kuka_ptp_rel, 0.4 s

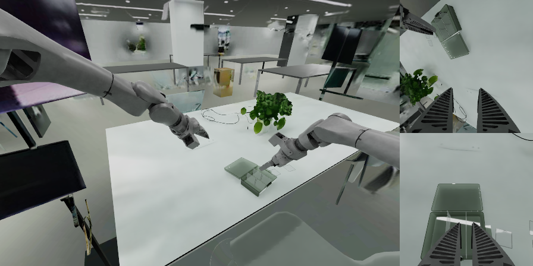R joints 12 -57 -67 -75 46 -48 35, 678 -311 96, 41 31 -86, 61 -79 1, 23. L joints -71 28 142 -96 1 0 -14, 699 12 251, 56 -40 -72, -13 82 -56, 56. Base. Camera 45 24 671, 87 -1 -50, -1 -100 0

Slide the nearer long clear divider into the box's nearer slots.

END
